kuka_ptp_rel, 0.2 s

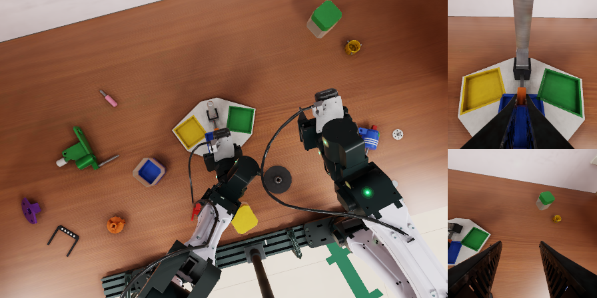R joints 13 64 45 -24 15 2, 328 -216 194, 76 -10 -64, 0 -99 15, 60. L joints -49 109 40 24 -39 -32, 338 16 35, 84 -2 -53, -2 -100 1, 13. Camera 263 22 888, 4 -1 -100, -26 -97 0

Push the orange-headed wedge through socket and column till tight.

R: GRIP(60.4)
L: PTP_REL {A1 0.24, A2 0.12, A3 0.19, A4 0.07, A5 0.16, A6 0.17}
L: GRIP(0.0)
